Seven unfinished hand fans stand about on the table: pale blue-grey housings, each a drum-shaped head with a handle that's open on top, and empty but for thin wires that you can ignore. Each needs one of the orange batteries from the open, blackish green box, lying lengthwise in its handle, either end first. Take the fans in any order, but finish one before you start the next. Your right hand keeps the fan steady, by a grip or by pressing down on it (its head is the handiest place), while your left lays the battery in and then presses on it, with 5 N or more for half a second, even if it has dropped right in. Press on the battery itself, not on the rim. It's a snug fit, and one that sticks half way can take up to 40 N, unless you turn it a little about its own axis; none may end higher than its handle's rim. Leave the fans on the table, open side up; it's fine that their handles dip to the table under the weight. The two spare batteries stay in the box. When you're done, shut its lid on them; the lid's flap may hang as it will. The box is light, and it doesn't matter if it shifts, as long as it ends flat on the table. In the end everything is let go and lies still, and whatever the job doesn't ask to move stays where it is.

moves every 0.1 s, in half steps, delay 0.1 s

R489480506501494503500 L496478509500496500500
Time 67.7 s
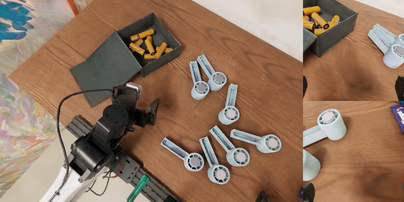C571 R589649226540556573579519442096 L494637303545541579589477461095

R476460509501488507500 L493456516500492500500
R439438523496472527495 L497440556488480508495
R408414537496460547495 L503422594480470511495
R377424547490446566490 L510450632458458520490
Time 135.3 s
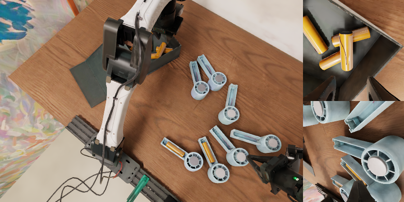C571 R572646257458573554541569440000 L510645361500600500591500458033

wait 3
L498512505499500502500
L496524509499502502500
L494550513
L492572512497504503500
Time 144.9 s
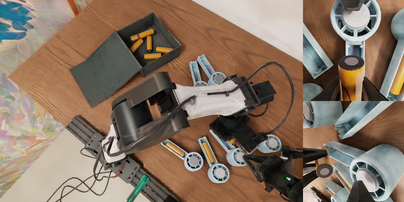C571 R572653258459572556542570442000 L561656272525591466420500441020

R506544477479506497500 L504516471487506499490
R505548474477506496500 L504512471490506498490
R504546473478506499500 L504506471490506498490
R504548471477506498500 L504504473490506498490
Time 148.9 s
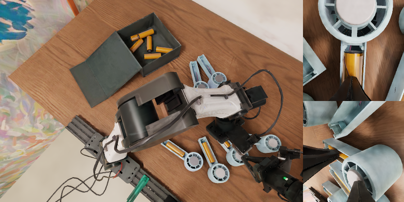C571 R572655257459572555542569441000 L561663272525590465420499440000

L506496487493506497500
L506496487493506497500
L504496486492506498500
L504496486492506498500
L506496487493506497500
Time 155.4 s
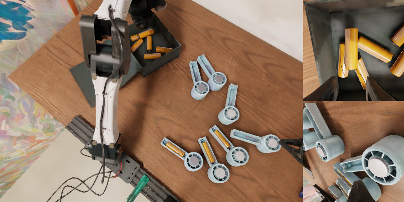C571 R599647269452572549546569444000 L490646379510598515549508413031

R502496501
R500496500
R500496500
R500496500
R500496500
R500496500
hold
R500496500
hold
R500496500 L516512503501502503500
L531524503503504508500
L533548504502504514500
L533570500500504520500
L498580504496500518500
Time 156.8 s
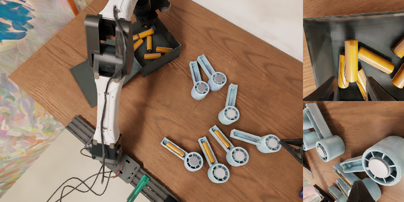C571 R599647269452572550546569444000 L495649381509598518547512412031

L465580508495496515500
L457564507497494512500
L456550504498496510500
L465534499498498510500
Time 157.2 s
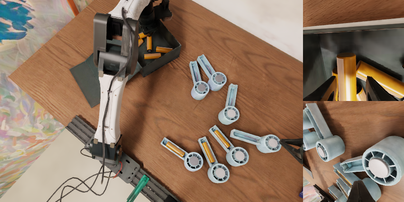C571 R599646269452572550546569444000 L495661382506598517547512412031

L477526496498500508500
L482518496498500508500
L485512495498500508500
L485508495498500508492
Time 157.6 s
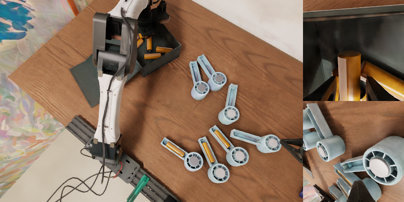C571 R599646269452572550546569444000 L493664382505599516548512413031

L484508497498500508492
L485508495498500508484
L485508495499502506485
L485508495499502506487
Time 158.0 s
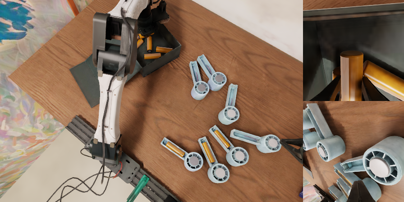C571 R599646269452572550546569444000 L493664383504599517548513413021

L487508494498502505492
L485508493498500505492
L486494498499500506492
L487480499
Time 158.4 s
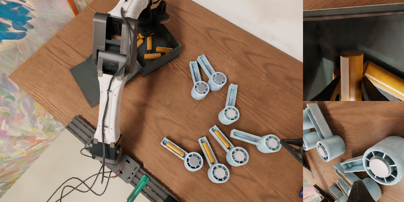C571 R599646269452572550546569444000 L493664383504598517548513413021

L488456501
L490434508505502504490
L491432516509502504490
L491440516509502504490
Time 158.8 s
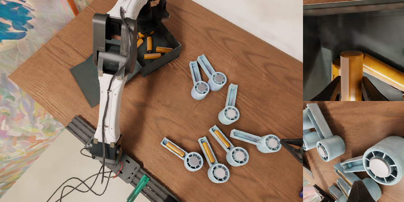C571 R599646269452572550546569444000 L493659381503599514548511413020

L489458510507500503490
L489472510506500505490
L489482506505502504490
L488482508506502505490
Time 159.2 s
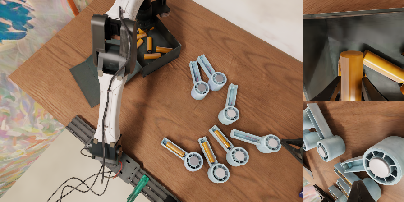C571 R599646269452572550546569444000 L493655382504599515548511413020

L488482508505502504490
L488482508505500504490
L488482508506500505490
L488484508505500504490
L489484506505502504490
L488484508505502504490
L488484508505502504490
L488484508505500504490
L488484508505500504490
L488484508505502504490
L489472504505502504490
L488458501502502505490
L514428484504508502490
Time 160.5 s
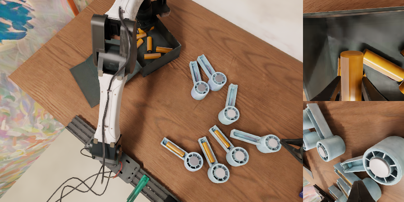C571 R599646269452572550546569444000 L493654381503599514548510413020

L541404473507514499490
L570408433510522493490
L603404404515530487490
L613416373515534482490
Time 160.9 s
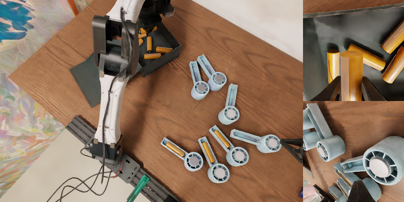C571 R599646269452572550546569444000 L498648374504599511543508410020

L607434366515532481490
L599458365511530481490
L595472365506526481490
L596474368506526481490
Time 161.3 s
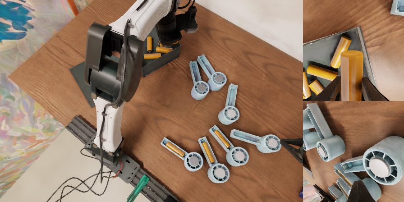C571 R599646269452572550546569444000 L516642354515598515526510404020

L597470369505524478490
L599468369506524477490
L599468369506524477490
L597472369504524477490
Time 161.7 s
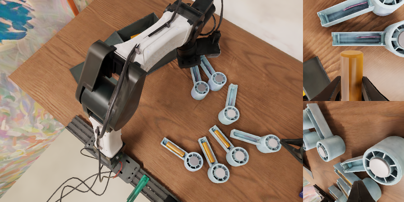C571 R599646269452572550546569444000 L534642333527595513511511401020

L597472370502522477490
L598474373502522477490
L596474372500522476490
L595474370499522478490
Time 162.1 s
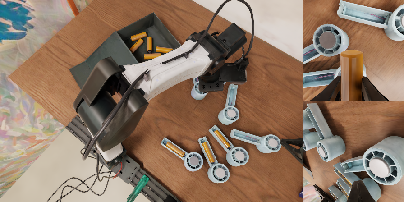C571 R599646269452572550546569444000 L552642312539592509497512401020

L593474369498522479490
L588478375498520481490
L582486383497520483490
L570504404496516485490
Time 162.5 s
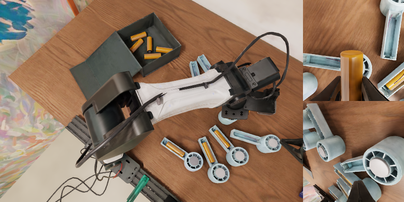C571 R599646269452572550546569444000 L569640290549587502483512402020

L563518419496514489490
L539530448497508492490
L521542468497504497490
L502538486
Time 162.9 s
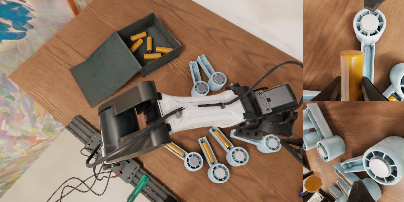C571 R599646269452572550546569444000 L580644278555583497476512404020

L493534490
L493516490
L497504492
L497500492
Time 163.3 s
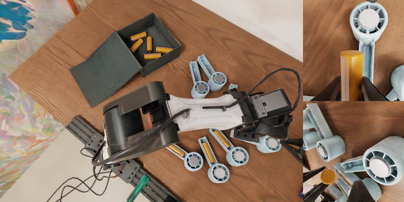C571 R599646269452572550546569444000 L580648278555584496476511404020

L497500492
L497500492
L497500492
L497500492
L496500494
L498498495
L498498495
L498496495
L498496495
L498496495
R503512499 L502498501496502498490
R505524498 L506500505489504499490
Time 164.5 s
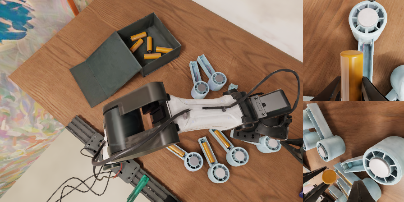C571 R600646269452572550546569445000 L579649278555584496476511404020

R503542497 L513510506487506500490
R500560491 L518516504486508498490
R492568488493498506500 L514520504490508498490
R491568485490500507500 L507522503495508498490
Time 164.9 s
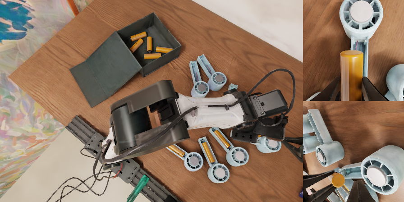C571 R601648270455572553549570447000 L579654276552585488473503404020

R492568479483500508500 L503522503499506497490
R494568471478500505500 L498526505
R495568467476502504500 L493526506
R494570464474502504500 L492526507
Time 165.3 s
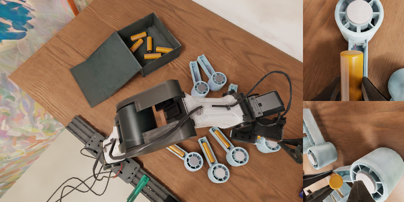C571 R601653269455573551549568446000 L581657275553584486471502404020

R493566466476502504500 L494518508
R494562469479500503500 L494512508
R493554473480500504500 L494508508
R493554473480500504500 L494508508
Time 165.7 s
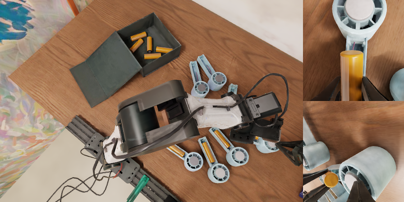C571 R602655268456576549550566443000 L581659275553584485471501404020

R493554473480500504500 L494508508499502502514
R493554473480500506500 L494508508499502502511
R491554472480500506500 L500482509501500498507
R492552474482500505500 L507456510502500495500
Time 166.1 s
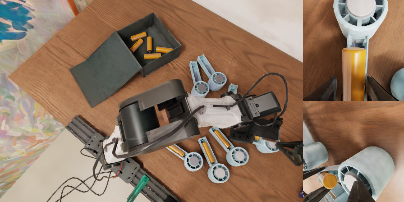C571 R602656268457576548550565443000 L580660276553584485471501404032

R492554474482500505500 L508446510503500493500
R490554474481500507500 L517434512505500489500
R490554474481500507500 L520432514506500487492
R491554472480500506500 L518436513507500485492
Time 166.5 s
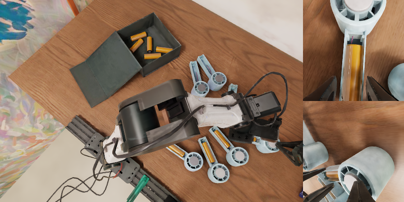C571 R602656268457576548550565443000 L579660275550585484471499404030

R491556472480502506500 L513464510505500489484
R493556473480502506500 L507490510503500493485
R491556472480502506500 L503504508502500495489
R489556471480502506500 L496520505503500499492
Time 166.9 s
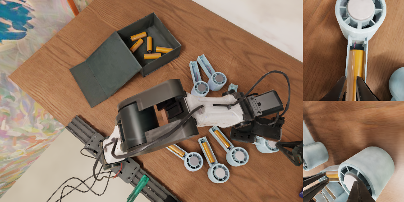C571 R602656268457576548550565443000 L581658276552584485471501404008

R489556471480502506500 L491526505501500503495
R489556471480500506500 L493526506
R489556471480500506500 L489528506502500505500
R489558471480502506500 L485528504501500507500
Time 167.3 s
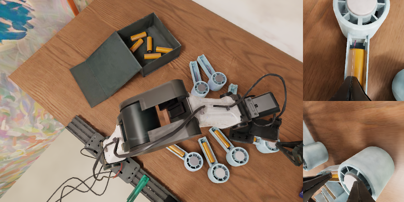C571 R602656268457576548550565443000 L580661276553584485471501404000

R490558469480502506500 L478538505501498512500
R490558469479500508500 L467552505501498518500
R490558469478502505500 L458566505501498522500
R492560470478502505500 L449580505503496528500
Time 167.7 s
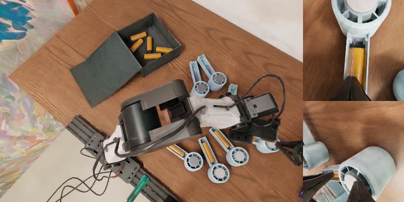C571 R602656268456576549550566443000 L580662276552584485471501404000

R493562466476502504500 L441588504503496532500
R496566465475502502500 L437594504502496534500
R499568464473502501500 L439590503503496532500
R498568462471502500500 L439588503503498532500
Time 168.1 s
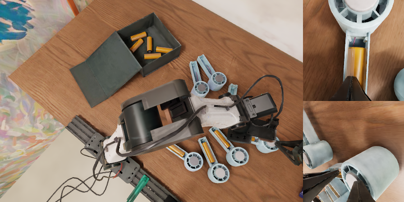C571 R601655268454574550549568445000 L580663276552584485471500404000

R500568462471502500500 L439588503503496532500
R498568462471502500500 L439590503503496532500
R498550475481502502500 L456564504503498523500
R496532485489500504500 L475538506503500512500
R494518493495500506500 L489516506502500505500
R493504501501500507500 L499496506503502499500
R494506499499500506500 L498498508
R494508499499500506500 L497500507
R496508500499500506500 L497500507
R496508500499500506500 L497500507
R496508500499500506500 L497500507
R496508498498500505500 L497500507
R496508498 L497500507
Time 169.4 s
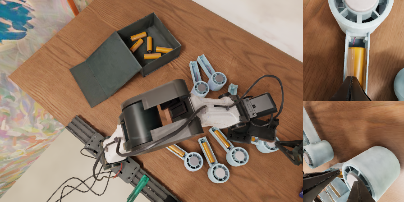C571 R601655269454573550548568445000 L580663276552584484470500404000

R496508498 L497500507
R496508498 L497500507
R496508498 L497500507
R496508498 L498500505
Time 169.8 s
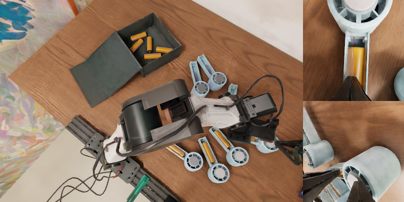C571 R601655269454573550548568445000 L580663276552584484470501405000

R496508498 L498500505
R498508499 L498500505
R498508499 L498500505
R498508499 L498500505
R498508499 L498500504
R498508499
R506484501502500501500 L502472505501498498505
R516460503503500499500 L506446507502498495500
R489440524505520498500 L498402523503496493500
R458428544507540499500 L498362539506494487500
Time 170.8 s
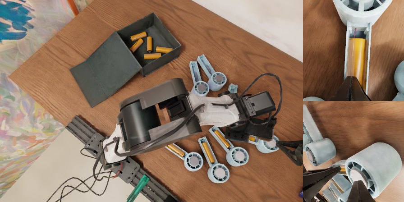C571 R601652269454573551547569444000 L576663277548587485471499404000

R409436555506568507500 L481332566512484483514
R376454560501586518500 L459330585516478485506
R379482553495604531500 L426380594514468498500
R403506548489618534500 L409428599512462508500
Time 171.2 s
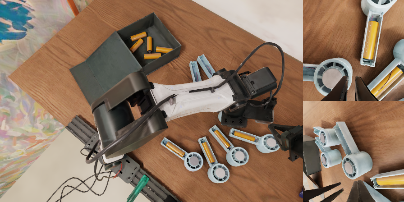C571 R586640282471565570538575446000 L566645288546588493482501402006

R438518544490622526500 L400462599509458513507
R465518543495620515500 L395476599509458515507
R492524532499604506500 L396476602507458514507
R505534527502588501500 L398474603507458514500
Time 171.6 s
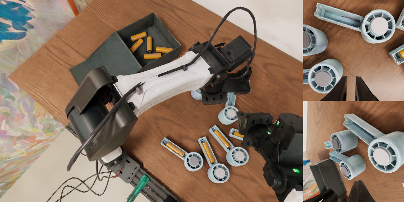C571 R567641291496566575502575434000 L548640306536593506506504400010

R520528518503566497500 L399474606507458514505
R525512513507546494500 L405470611507458514500
R526496510509530495500 L407466616508458512505
R518490508507520494500 L409474617506460516500
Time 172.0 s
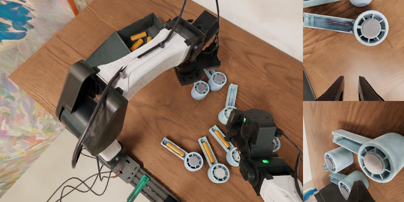C571 R567648293516568572484574434000 L527639323521597513531506405016

R511492505505512494500 L406484615501460518506
R506492505505510494500 L407486616499460517500
R504492506504508495500 L405482622499458517505
R505494504504508495500 L401480624501458518500
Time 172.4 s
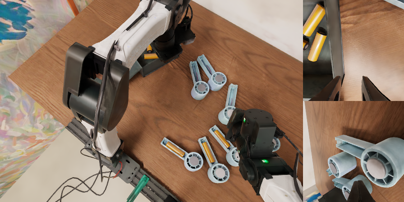C571 R568647293519567572482574436000 L508638340507599512553507416023

R505494504504506495500 L405484622501458518505
R505494504502506495500 L410488615500458515500
R505496504502506495500 L428504601499464513500
R505494504502506495500 L442516592502468510500
